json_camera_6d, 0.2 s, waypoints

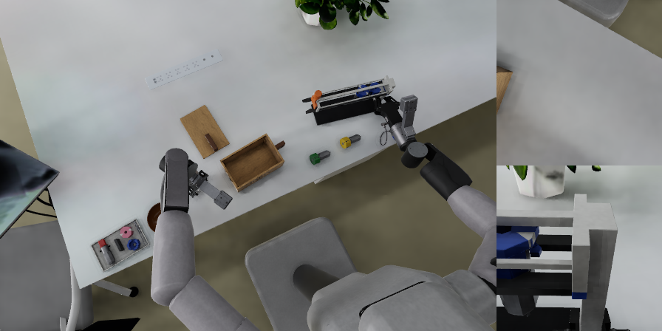R 478 -250 1155, -23 -84 50, 97 -24 5, 16. L -168 72 1114, 7 26 96, -58 79 -18, 50. Camera 1120, 0 -22 -98
{"right": {"position": [0.478, -0.250, 1.155], "rotation": [-0.076, -0.493, -0.866, 0.970, -0.237, 0.050], "gripper": 0.016}, "left": {"position": [-0.168, 0.072, 1.114], "rotation": [0.812, 0.547, -0.207, -0.580, 0.795, -0.177], "gripper": 0.050}}

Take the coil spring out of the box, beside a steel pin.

{"right": {"position": [0.474, -0.249, 1.154], "rotation": [-0.078, -0.494, -0.866, 0.968, -0.246, 0.053], "gripper": 0.001}, "left": {"position": [-0.167, 0.072, 1.115], "rotation": [0.810, 0.550, -0.205, -0.583, 0.794, -0.172], "gripper": 0.046}}
